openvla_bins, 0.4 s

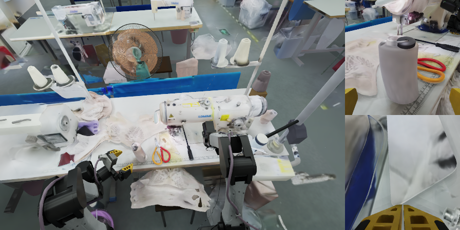R 299 170 967, 67 22 71, 29 80 -53, 0. L -229 213 833, 72 -45 53, 70 53 -49, 90. Camera 871, -2 -64 -77

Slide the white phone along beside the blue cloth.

130 124 132 132 108 107 0 128 128 128 128 128 128 243
